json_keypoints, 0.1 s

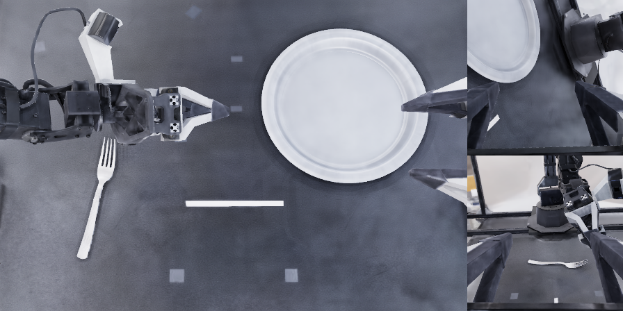R 3 -178 316, 1 100 7, 100 0 -4, 61. L 90 29 172, 18 -90 -39, -34 -43 84, 61. Camera -152 -6 785, 28 1 -96, 0 -100 -1
{"right": {"points": [2.3, -297.6, 308.1, -37.2, -177.7, 317.8, 43.3, -178.0, 314.2]}, "left": {"points": [68.8, 137.2, 218.3, 76.1, 11.5, 205.4, 103.9, 45.9, 138.0]}}

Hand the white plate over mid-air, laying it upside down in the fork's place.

{"left": {"points": [89.7, 100.4, 178.5, 110.7, -23.0, 159.7, 116.9, 15.2, 88.9]}}
